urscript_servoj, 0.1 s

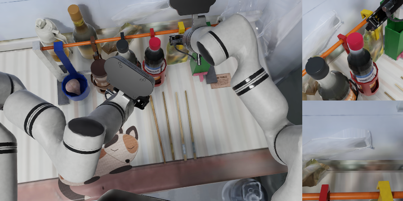R joints 101 86 -132 -42 80 70 28, 559 6 218, 51 21 -83, 36 -93 -1, 13. L joints -83 -71 113 123 109 108 108, 371 94 242, 60 -6 -80, -36 -91 -20, 39. Camera 137 6 892, 31 7 -95, 21 -98 0
servoj([1.7599, 1.5047, -2.3043, -0.7271, 1.3890, 1.2139, 0.4890]) # right
rq_move(200) # right
servoj([-1.4501, -1.2434, 1.9715, 2.1397, 1.9050, 1.8870, 1.8796]) # left
rq_move(95) # left

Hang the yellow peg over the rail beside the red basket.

servoj([1.7441, 1.5073, -2.3119, -0.7461, 1.3797, 1.2033, 0.5047]) # right
rq_move(255) # right
rq_move(93) # left
